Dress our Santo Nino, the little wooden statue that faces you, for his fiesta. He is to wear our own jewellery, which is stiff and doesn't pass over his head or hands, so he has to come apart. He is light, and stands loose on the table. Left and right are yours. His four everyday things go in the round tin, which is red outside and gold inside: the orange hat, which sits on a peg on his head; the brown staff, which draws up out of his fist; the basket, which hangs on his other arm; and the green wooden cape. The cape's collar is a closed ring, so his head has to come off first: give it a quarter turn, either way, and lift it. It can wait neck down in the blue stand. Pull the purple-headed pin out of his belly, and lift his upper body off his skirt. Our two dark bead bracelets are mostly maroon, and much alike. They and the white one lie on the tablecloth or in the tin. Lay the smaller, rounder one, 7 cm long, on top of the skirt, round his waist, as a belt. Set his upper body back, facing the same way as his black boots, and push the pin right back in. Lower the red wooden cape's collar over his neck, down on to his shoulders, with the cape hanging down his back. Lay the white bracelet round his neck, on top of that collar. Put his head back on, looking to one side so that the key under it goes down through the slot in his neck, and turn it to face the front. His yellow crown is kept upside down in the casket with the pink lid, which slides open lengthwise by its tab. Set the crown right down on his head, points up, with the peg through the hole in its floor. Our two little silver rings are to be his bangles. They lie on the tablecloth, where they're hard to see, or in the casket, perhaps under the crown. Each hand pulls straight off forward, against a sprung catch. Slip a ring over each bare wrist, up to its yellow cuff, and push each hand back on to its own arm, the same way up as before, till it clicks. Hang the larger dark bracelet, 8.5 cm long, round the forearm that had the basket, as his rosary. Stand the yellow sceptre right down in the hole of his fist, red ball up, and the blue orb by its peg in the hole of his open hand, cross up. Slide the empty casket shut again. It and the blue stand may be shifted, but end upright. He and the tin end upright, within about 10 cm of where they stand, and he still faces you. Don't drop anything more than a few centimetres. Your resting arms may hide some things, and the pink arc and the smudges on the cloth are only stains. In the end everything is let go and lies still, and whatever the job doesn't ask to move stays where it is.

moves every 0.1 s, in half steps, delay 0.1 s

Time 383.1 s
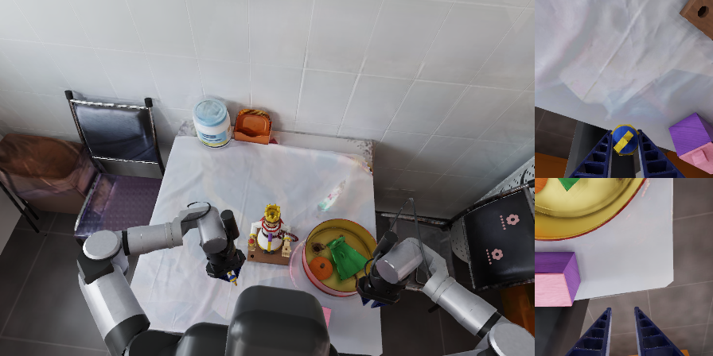C561 R583776289495599485596501472023e618684252 L479783312512598482592496540024e409702308

L545466523531524507500
L547470527531524507500e551494523
L548474531533524507500e557496522
L552476535533522507500
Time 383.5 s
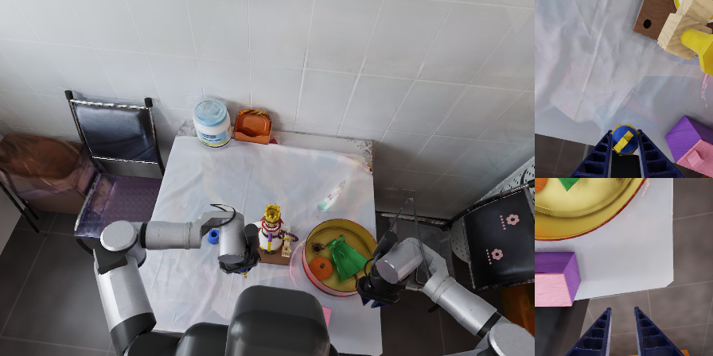C561 R583776289495599485596501472023e618684252 L489777318506600504597494522024e420699313

L552478537533520509500
L554484539533518509500
L555486541535516508500
L556484538535516508500
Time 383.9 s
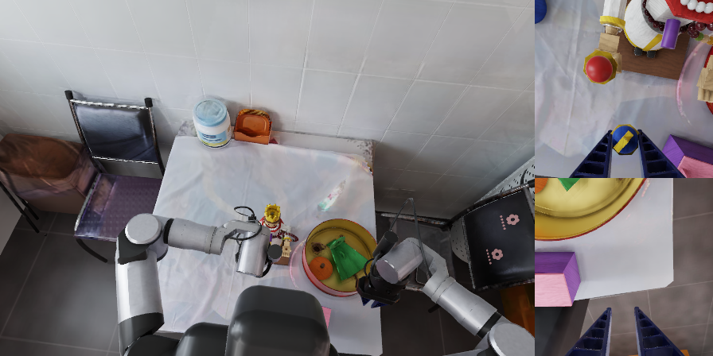C561 R583776289495599485596501472023e618684252 L500773326502596528600496507024e435697316

L560484536535516506500
L562484534535514504500
L555486526531512505500
L538488518523508504500
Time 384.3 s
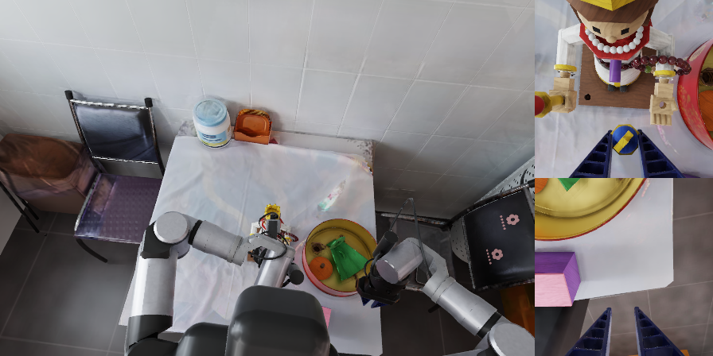C561 R583776289495599485596501472023e618684252 L513770332503587550600500495024e449695317

L532494517518506502500
L530498517518506502500e540482494
L528500513514506503500e538478494
L524498516512506503500
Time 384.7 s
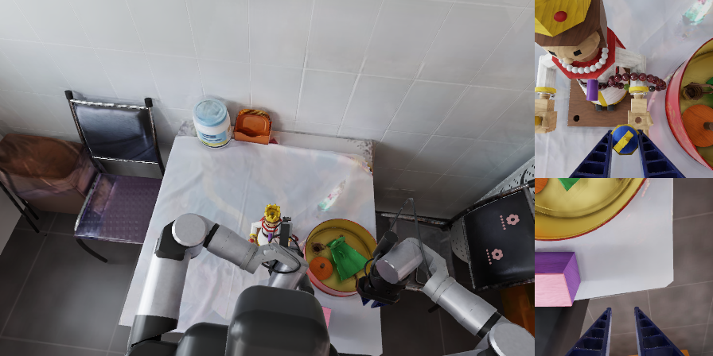C561 R583776289495599485596501472023e618684252 L519770335504581559600502491024e457694316

L519498512512504501500
L513498507508502499500
L504504504
L503508506e508490497
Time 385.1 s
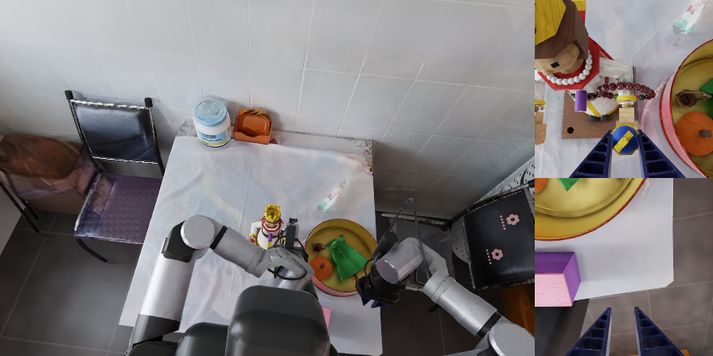C561 R583776289495599485596501472023e618684252 L521770336505577563599503489024e461693315

L502512502e510490497
L502510502
L502510502502502500500
L502506502
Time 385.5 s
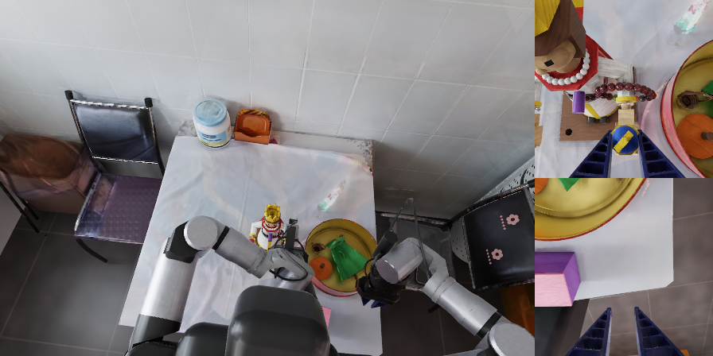C561 R583776289495599485596501472023e618684252 L522772337505577564599503488024e462692315

L502504500
hold
hold
hold
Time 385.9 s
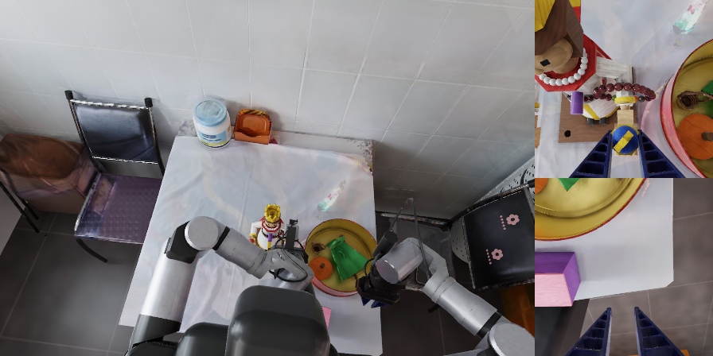C561 R583776289495599485596501472023e618684252 L522773337505577564599503488024e462693315

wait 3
L500504504
L499506506
L498510504
L500512502
L500512500
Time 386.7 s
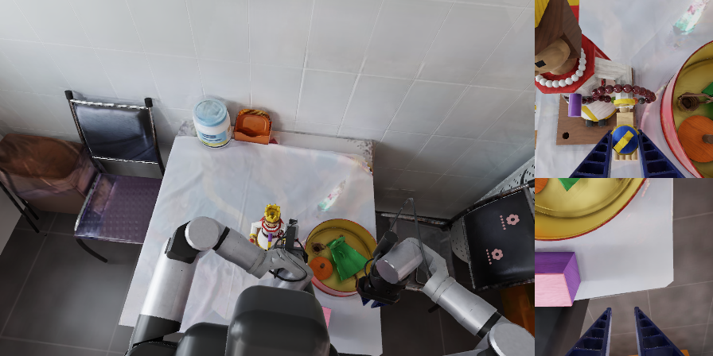C561 R583776289495599485596501472023e618684252 L522775337506577564599503488024e462694315

L500512500
L498508500
L498510500
L500510502
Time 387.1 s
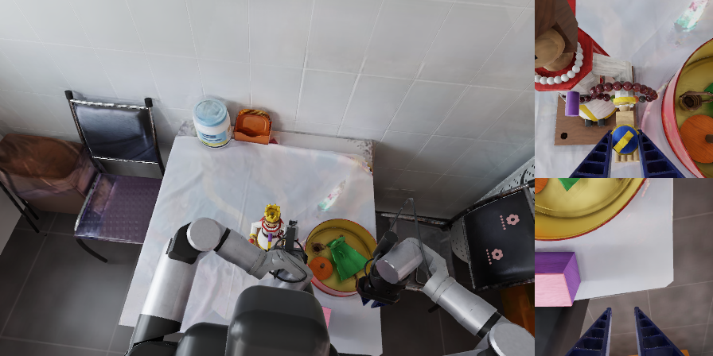C561 R583776289495599485596501472023e618684252 L522777337506577564599503488024e462695314

L500512502
L500508502
hold
hold
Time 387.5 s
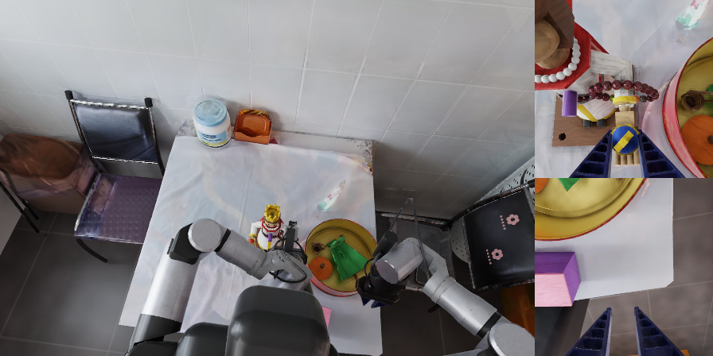C561 R583776289495599485596501472023e618684252 L522778338505577564599503488024e462696314

hold
hold
L500500500500500500514
L500500500500500500511
L500500500500500500506
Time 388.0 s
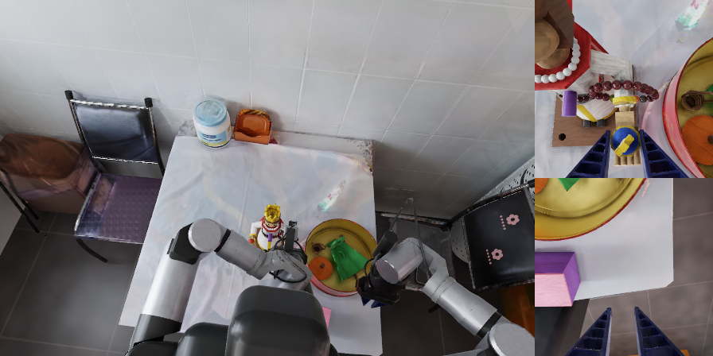C561 R583776289495599485596501472023e618684252 L522778338505577564599503488035e462696314

hold
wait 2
L496472478
L491444457498500500500
L472432465487508491500
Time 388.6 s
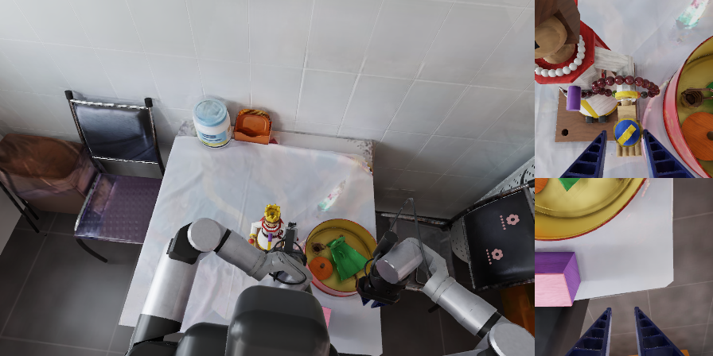C561 R583776289495599485596501472023e618684252 L521773333505577563599503488035e457693315

L452434481478514484500
L435438493474516483500
L436444489472518481500
L433458497480516482500
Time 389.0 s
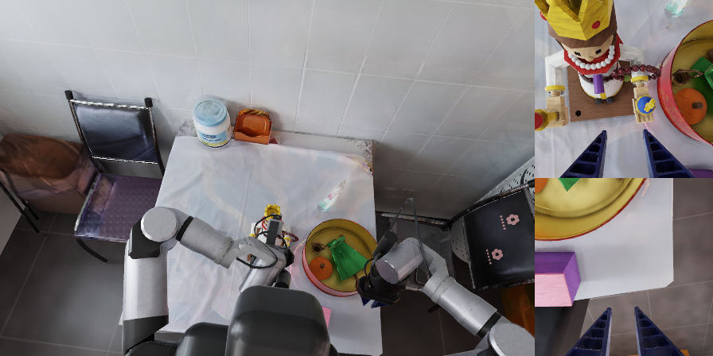C561 R583776289495599485596501472023e618684252 L509761331521586547597488478035e434684315

L435470497486516483500
L435478493489514487500e381500454
L435492497497514490500e396508449
L433508495505514493500
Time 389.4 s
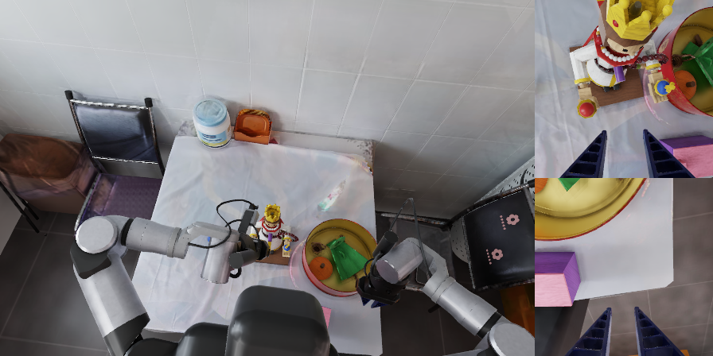C561 R583776289495599485596501472023e618684252 L496756331535586538592477468035e408682307

L429516495508516495500
L457512494504510498500
L460520498506510501500
L449528497513518505500
